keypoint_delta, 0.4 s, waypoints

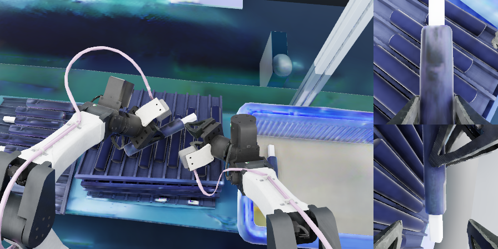R 28 763 359, -69 47 55, -24 -86 44, 61. L -67 785 377, 60 78 19, 50 -17 -85, 30. Camera 1051, 2 89 46, 100 -2 0

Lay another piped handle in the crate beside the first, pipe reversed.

R498499502497499501496490502 L502496500490501526521491475
